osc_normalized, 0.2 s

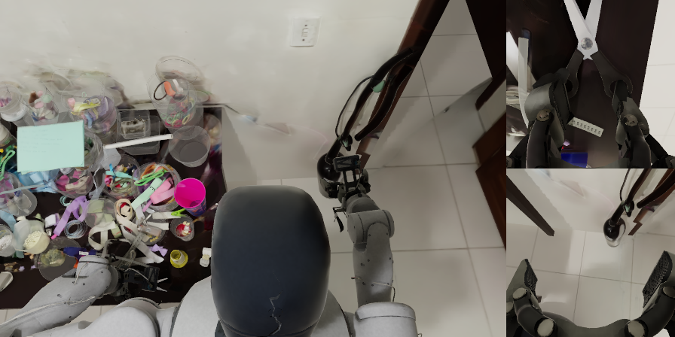R 461 -236 195, 80 14 -58, 18 -98 0, 121. L 155 404 17, 7 -15 -99, -100 2 -8, 43. Camera -29 -1 1345, 41 2 -91, 2 -100 -2

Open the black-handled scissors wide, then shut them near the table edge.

[0.000, 0.000, 0.000, 0.000, 0.000, 0.000, -1.00, -0.008, -0.001, 0.001, 0.005, -0.020, 0.009, 0.63]
